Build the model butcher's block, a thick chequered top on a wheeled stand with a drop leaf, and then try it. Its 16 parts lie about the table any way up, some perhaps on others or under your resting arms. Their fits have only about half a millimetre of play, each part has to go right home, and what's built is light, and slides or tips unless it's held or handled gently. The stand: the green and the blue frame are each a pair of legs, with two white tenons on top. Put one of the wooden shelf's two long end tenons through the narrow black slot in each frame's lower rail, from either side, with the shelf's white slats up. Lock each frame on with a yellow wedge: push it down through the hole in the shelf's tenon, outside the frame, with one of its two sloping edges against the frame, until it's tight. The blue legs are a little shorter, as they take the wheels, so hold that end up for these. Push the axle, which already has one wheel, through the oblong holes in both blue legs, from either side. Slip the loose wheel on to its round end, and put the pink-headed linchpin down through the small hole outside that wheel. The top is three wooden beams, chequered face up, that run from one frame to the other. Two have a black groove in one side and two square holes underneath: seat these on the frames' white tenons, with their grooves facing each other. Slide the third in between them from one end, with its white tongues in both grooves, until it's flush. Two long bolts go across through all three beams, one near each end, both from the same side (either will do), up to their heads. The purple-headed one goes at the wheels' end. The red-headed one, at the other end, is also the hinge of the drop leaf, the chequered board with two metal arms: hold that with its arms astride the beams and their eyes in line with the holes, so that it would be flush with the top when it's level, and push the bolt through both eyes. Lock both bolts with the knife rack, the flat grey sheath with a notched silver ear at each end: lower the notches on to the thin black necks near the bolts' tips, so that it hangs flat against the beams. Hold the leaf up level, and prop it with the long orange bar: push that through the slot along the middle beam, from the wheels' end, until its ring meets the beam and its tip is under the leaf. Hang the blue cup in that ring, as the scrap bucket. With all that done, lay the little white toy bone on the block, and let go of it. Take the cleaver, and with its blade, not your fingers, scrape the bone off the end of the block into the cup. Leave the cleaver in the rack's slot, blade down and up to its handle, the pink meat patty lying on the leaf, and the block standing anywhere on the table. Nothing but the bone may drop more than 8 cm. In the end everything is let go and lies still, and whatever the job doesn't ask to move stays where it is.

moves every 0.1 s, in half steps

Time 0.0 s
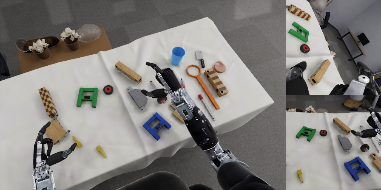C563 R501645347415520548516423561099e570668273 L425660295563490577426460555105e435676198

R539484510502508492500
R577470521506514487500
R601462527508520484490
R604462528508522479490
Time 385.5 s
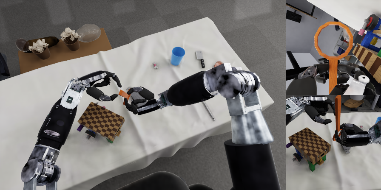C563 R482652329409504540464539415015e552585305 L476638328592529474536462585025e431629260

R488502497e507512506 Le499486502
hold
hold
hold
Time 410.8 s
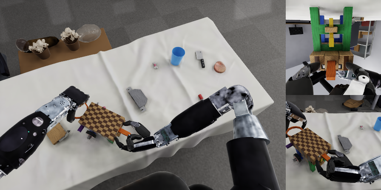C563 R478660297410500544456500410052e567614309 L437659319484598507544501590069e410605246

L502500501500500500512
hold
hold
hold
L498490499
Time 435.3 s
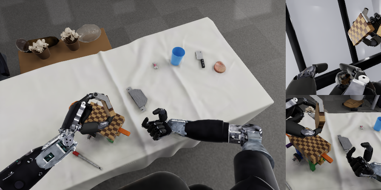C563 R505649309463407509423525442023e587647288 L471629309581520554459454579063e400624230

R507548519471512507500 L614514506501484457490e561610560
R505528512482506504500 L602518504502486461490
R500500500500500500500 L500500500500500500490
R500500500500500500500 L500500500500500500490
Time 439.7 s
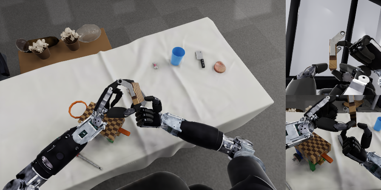C563 R496633317464408516408533480023e582658280 L491622318595482527468457584063e416637247

R497490503e490514489
R498492501
R496492501
R498494501
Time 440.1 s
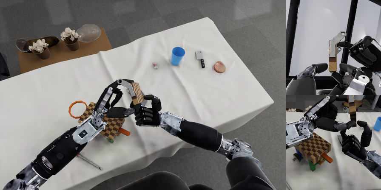C563 R496632318464408516408533480023e580660279 L491622318595482527468457584063e416637247

R499494502499500502496
R499494502e494510492
R498494501500500500493e492512490
R500496500500500500493
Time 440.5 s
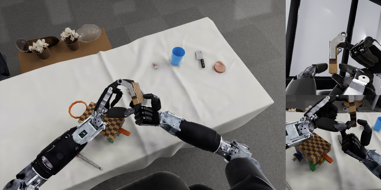C563 R495631318464408516408532480020e579661278 L491622318595482527468457584063e416637247

R500498500502500501482
R500500500500500500484
R500500500500500500490
R500500500500500500490
R500500500500500500490
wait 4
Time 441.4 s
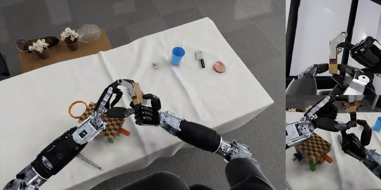C563 R496631318464408516407532480015e579661278 L491622318595482527468457584063e416637247

L498500499500500500520
L498500499500500500520
L500500500500500500514
L500502500500500500505
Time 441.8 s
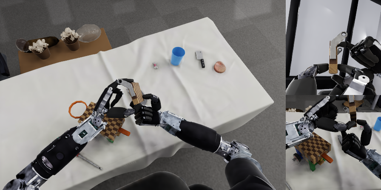C563 R496631318464408516407532480015e579661278 L491622318595482527468457584068e416637247

hold
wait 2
L490502497
L483504495
L466508489
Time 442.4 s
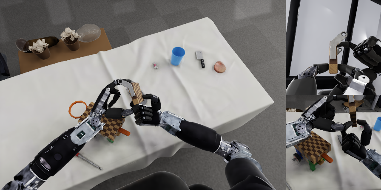C563 R496631318464408516407532480015e579661278 L489623317595482527468457584069e415637247

L454510486
L446512486
Re493512488 L448510484
Re493512488 L469506492
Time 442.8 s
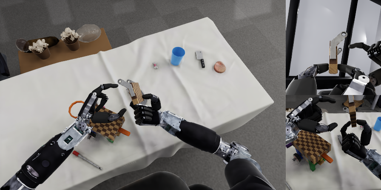C563 R495631318464408516408533480015e579662277 L479625314595482527468457584069e410637240

L490502497
hold
hold
hold
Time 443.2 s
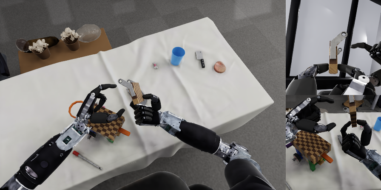C563 R496631318465408516407532480015e579662277 L478625314595482527468457584069e408636238

L459512491497492510500
L415524484496482522500
R505514489507494487490 L389532481496474530500
R508526477513490473490 L388534479495470534500
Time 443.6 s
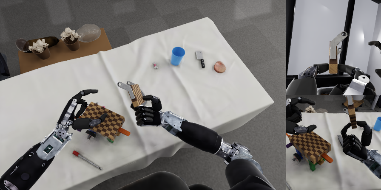C563 R496632317461409513409536479015e580662277 L463628311593495537465453581069e402632230

R511534474518486461490 L386536478494466540500
R512532472521482458490 L386534478493464542500
R511532474525482453490 L384532477493462544500e478466426
R511532474526480449490 L386532478492460545500e485468432
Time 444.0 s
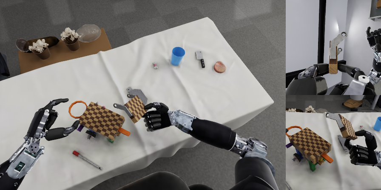C563 R498640310431428490431569477015e591652280 L436636306573527563459444572069e394623212

R512530476528478448490 L386534478492460545500
R511528476529478446490 L386532478493460548500
R511528474528480448490 L386532478494458546500
R511528474525480451490e522422535 L386532476494460546500
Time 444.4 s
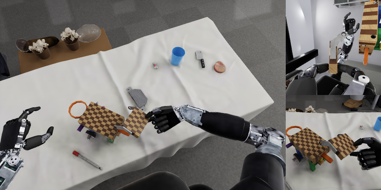C563 R500646305413464466467593486015e598640285 L412643302538550578461432562069e393615202

R511528474522480454490e514424533 L384534476493462544500
R511526476524482457490 L384534477493462542500
R503530482519486468490 L384534477494466540500
R495532486512490476490 L386532478495468536500
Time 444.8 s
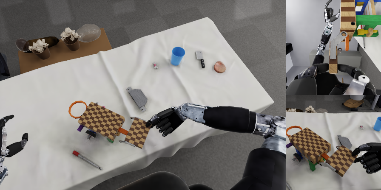C563 R501653300412496453496600499015e599630290 L388649298500559581467424556069e393613199

R486530498506496487490e482490520 L397530481494472530500
R481522507e478496521 L411528483495478526500e500518500
R488512507 L453516492498488514500e500518500
R495504503 L488510497
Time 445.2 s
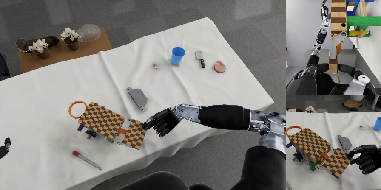C563 R499657300413500451500600500015e596629292 L374653295481559578471420553069e393615198

hold
hold
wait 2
R493500504
R486500507502498499490
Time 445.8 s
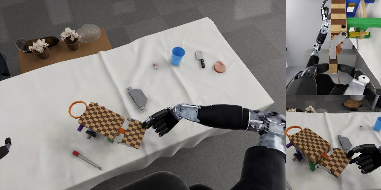C563 R498657301413500452500600500015e595629293 L374654295481559578471420553069e393615199

R482498504
R484498500
R486500496500508500490e494490509
R489500495500516500490e498490506
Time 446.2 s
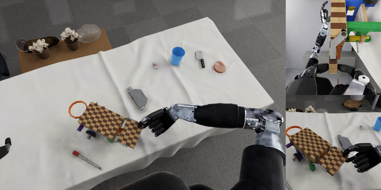C563 R495657301411501454500600501015e593629295 L374654295481559578471420553069e393615199

R491498494500512500490
R492500498
R493502502
R492504506
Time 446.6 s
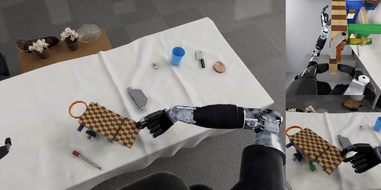C563 R493657301409500458500600501015e592630295 L374654295481559578471420553069e393615199

R492502506
R495502503
hold
hold
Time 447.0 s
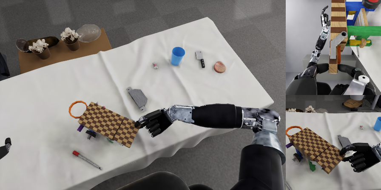C563 R492657302409500458500600501015e591630296 L374654295481559578471420553069e393615198

hold
L531512494489512495496
L564524486478526490500
L574524485471536486495
L574524485465542483500
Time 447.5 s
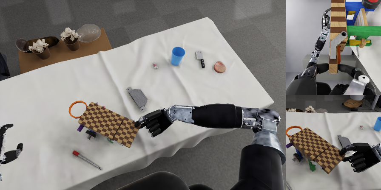C563 R492657302409500458500600501015e591630296 L386659292502574567478435573069e393613198

L572522486463546482491
L572522486460548481492
L573524488458550480490
L575524491458552479493
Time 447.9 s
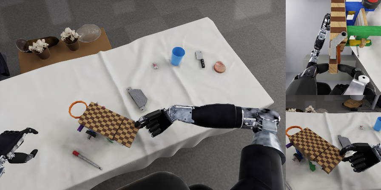C563 R492657302409501458500600501015e591630296 L400664289530587538498460592054e393613201

L575524491459552477490
L575524491460550479493
L575526491463546482492
L575526491466542481494
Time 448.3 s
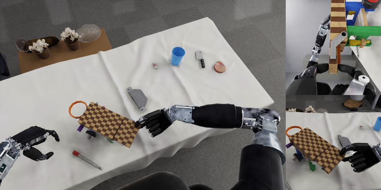C563 R492657302409501458500600501015e591630296 L418671285552585490533491594038e394620213

L569528489471534484494
L563532490478530488500e514536541
L541534492487516493500e510530523
L522536495
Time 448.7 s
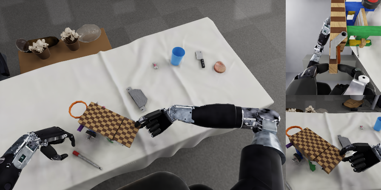C563 R492657302409501458500600501015e591630296 L428677284554578470548500588032e397626221

L507520496
L503506497
hold
hold
L502506499
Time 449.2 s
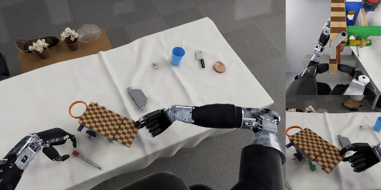C563 R492657302409501458500600501015e591630296 L429679283555578470547501588032e397627221

L505510497
L505512497
L505512497
L505512497
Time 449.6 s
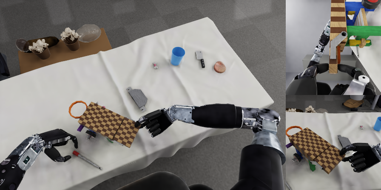C563 R492657302409501458500600501015e591630296 L430682283555578470547500588032e397628221

L503510497
L502510499
L502510499
L502508499
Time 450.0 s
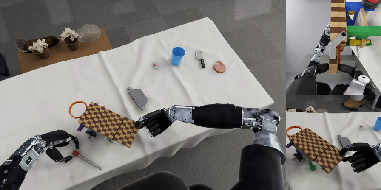C563 R492657302409501458500600501015e591630296 L430683282555578470547501588032e397629221

L502508499
L502510499
L502510499502500501500
L502508499
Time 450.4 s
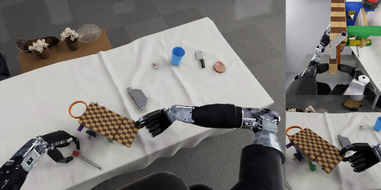C563 R492657302409501458500600501015e591630296 L431685282554579471547500588032e398629221

L503506497
L503506497499502498493
Re502510494 L505504497499502498493
Re502510494 L502504499500500500492
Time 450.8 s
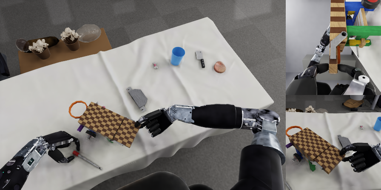C563 R492657302409501458500600501015e591631295 L431686282555578471548500588022e398630221

L502504499500500500494
L503502497500500500483
L502500499500500500486
L501500498500500500492
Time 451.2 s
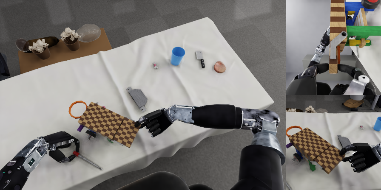C563 R492657302409501458500600501015e591631295 L432686282555578471548500588013e398630221

L500500500500500500492
L500500500500500500493
hold
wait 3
L501486498
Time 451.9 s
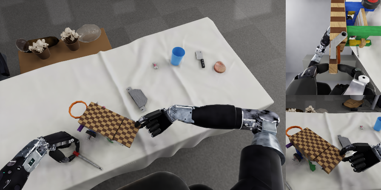C563 R492657302409501458500600501015e591631295 L432686282555578470548500588013e397630221

L501472496
L502452494
L504440491
L502462494
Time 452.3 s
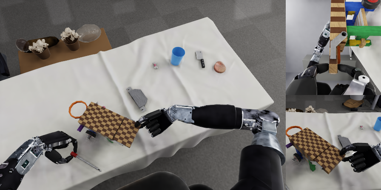C563 R492657302409501458500600501015e591631295 L432677280555578470547500588013e396625218

L498488499
hold
hold
L508490492488492497493
L515482481477482492493
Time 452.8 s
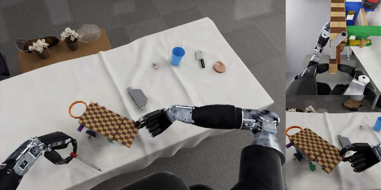C563 R492657302409501458500600501015e591631295 L433675278558575468543505590013e395624217

L516482477472478490493
L516484477466474489493
L516484477462470486493
L516484477460470485493
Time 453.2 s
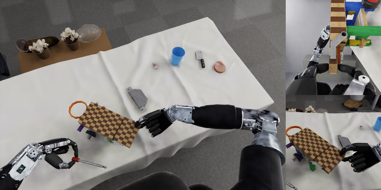C563 R492657302409501458500600501015e591631295 L437672274572560464525526593013e394623213

L516484477457468484493
L516484477455464484493
L515484475452462485493e495480480
L517482475451462483493e495480478
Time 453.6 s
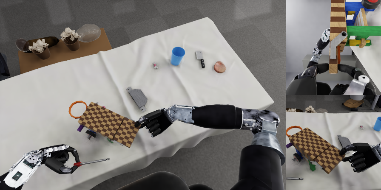C563 R492657302409501458500600501015e591631295 L440669270586540468507553584013e394621210

L516482477453464483493
L516484477451462483493
L514484477450462485493
L515484475453464483493
